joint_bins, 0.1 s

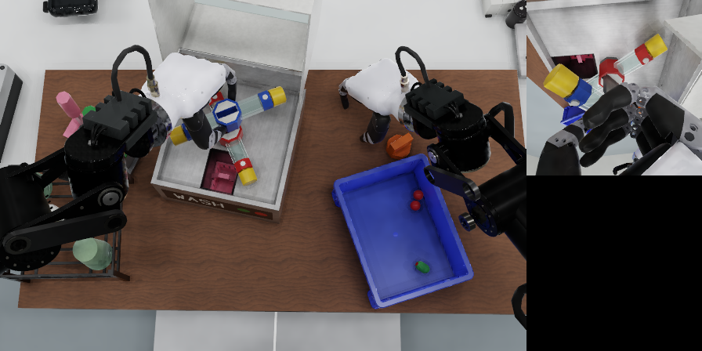R joints 51 -16 35 55 -120 30 2, 495 -108 70, -23 45 -86, 89 45 0, 51, tips -57 105 188, -62 177 204, -63 120 151, -83 124 141, -103 129 132. L joints -52 26 -36 -94 87 -27 39, 450 81 214, -11 -52 -85, 96 -26 4, 35, tips 36 110 188, 38 182 198, 43 127 147, 64 131 139, 85 135 132. Camera 159 4 976, 26 3 -96, 2 -100 -3

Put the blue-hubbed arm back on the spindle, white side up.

128 128 128 128 128 128 128 155 128 128 128 128 128 128 128 128 128 128 128 128 128 128 128 129 128 128 128 129 129 127 0 128 128 128 128 128 128 128 128 128 128 128 128 128 128 128
